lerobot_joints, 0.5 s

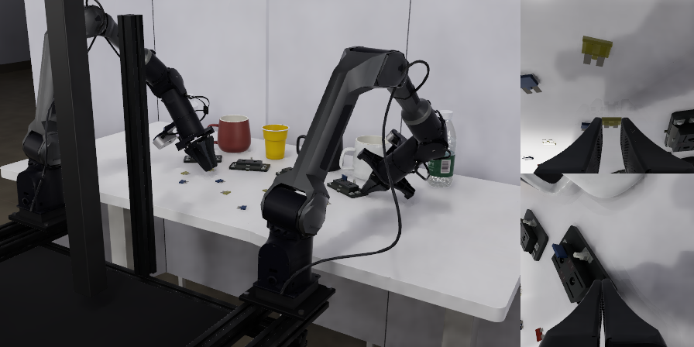R joints -16 122 -74 58 60 -67, 419 -251 19, 21 70 -69, 31 -71 -63, 0. L joints -15 104 -57 -42 40 -84, 324 122 31, 10 -48 -87, 99 16 2, 16. Camera -826 -796 500, 79 53 -32, 56 -83 0
{"right_j1.pos": -16.5, "right_j2.pos": 121.6, "right_j3.pos": -74.0, "right_j4.pos": 57.6, "right_j5.pos": 59.7, "right_j6.pos": -66.9, "right_grip.pos": 0, "left_j1.pos": -15.2, "left_j2.pos": 103.8, "left_j3.pos": -57.4, "left_j4.pos": -42.5, "left_j5.pos": 40.5, "left_j6.pos": -83.7, "left_grip.pos": 16}

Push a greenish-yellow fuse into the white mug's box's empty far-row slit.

{"right_j1.pos": -16.6, "right_j2.pos": 121.5, "right_j3.pos": -73.9, "right_j4.pos": 58.4, "right_j5.pos": 60.2, "right_j6.pos": -67.3, "right_grip.pos": 0, "left_j1.pos": -39.8, "left_j2.pos": 108.4, "left_j3.pos": -79.6, "left_j4.pos": -5.8, "left_j5.pos": 40.0, "left_j6.pos": -83.7, "left_grip.pos": 0}
